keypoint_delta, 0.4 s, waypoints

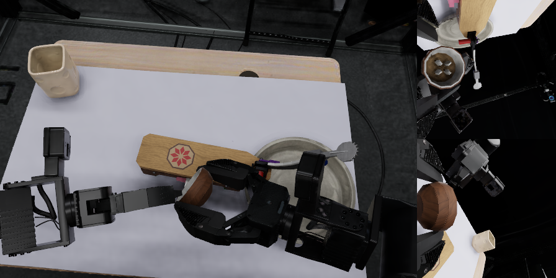R -37 534 155, -92 17 36, 40 38 83, 72. L -40 529 144, 97 15 21, 20 -95 -25, 82. Camera 759, 0 91 41, 100 0 0

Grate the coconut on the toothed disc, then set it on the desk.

R500502500517514535484483466 L484497501502498500498506504
